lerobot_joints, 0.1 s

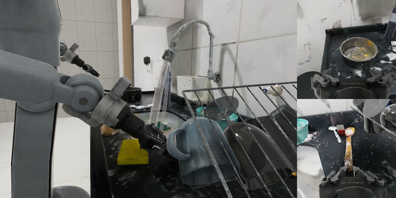R joints -108 60 42 110 47 -13 29, 347 -516 9, 71 -43 -56, -51 -86 1, 20. L joints 129 -72 -75 -135 -27 31 30, 296 356 159, 78 -18 -60, -23 -97 -2, 102. Camera 105 -843 245, 41 89 -20, 91 -42 0
{"right_j1.pos": -107.6, "right_j2.pos": 59.7, "right_j3.pos": 41.7, "right_j4.pos": 109.8, "right_j5.pos": 47.4, "right_j6.pos": -12.7, "right_j7.pos": 29.0, "right_grip.pos": 20, "left_j1.pos": 129.4, "left_j2.pos": -72.1, "left_j3.pos": -74.9, "left_j4.pos": -135.3, "left_j5.pos": -27.3, "left_j6.pos": 30.8, "left_j7.pos": 30.0, "left_grip.pos": 100}

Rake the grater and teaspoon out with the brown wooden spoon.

{"right_j1.pos": -106.0, "right_j2.pos": 61.8, "right_j3.pos": 39.8, "right_j4.pos": 110.7, "right_j5.pos": 46.0, "right_j6.pos": -13.1, "right_j7.pos": 31.0, "right_grip.pos": 0, "left_j1.pos": 129.4, "left_j2.pos": -72.1, "left_j3.pos": -74.9, "left_j4.pos": -135.3, "left_j5.pos": -27.3, "left_j6.pos": 30.8, "left_j7.pos": 30.0, "left_grip.pos": 100}
